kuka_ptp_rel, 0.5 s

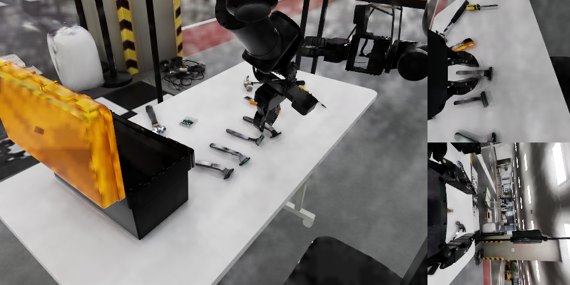R joints 35 -17 5 -103 -17 -27 -6, 383 -273 230, 100 2 -4, 1 -100 -7, 105. L joints -65 4 -120 -70 -44 -3 -38, 368 -104 23, 22 -25 -94, 19 96 -21, 33. Camera -36 663 544, 51 -65 -57, -79 -62 0

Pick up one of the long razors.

L: PTP_REL {A1 2.55, A2 1.11, A3 4.46, A4 1.00, A5 -3.99, A6 -2.97, A7 -1.43}
L: GRIP(0.0)
